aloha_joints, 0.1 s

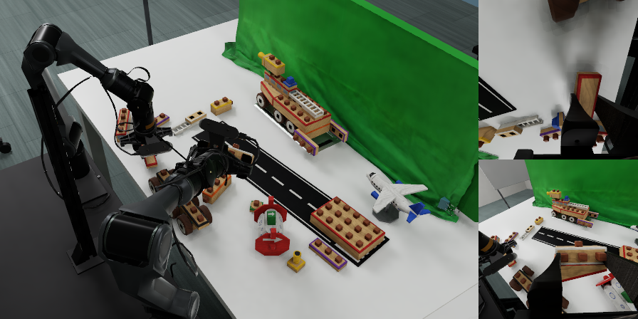R joints 39 68 -38 -18 5 24, 279 -75 204, 68 54 -49, 57 -81 -9, 77. L joints -32 85 -37 13 50 66, 192 228 27, 5 19 -98, -97 25 -1, 31. Camera -192 -832 994, 41 62 -67, 84 -55 0
[-0.554, 1.481, -0.641, 0.222, 0.875, 1.147, 0.31, 0.689, 1.186, -0.670, -0.316, 0.080, 0.416, 0.77]

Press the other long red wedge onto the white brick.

[-0.540, 1.446, -0.670, 0.317, 0.670, 0.878, 0.00, 0.682, 1.159, -0.638, -0.428, 0.031, 0.283, 0.35]
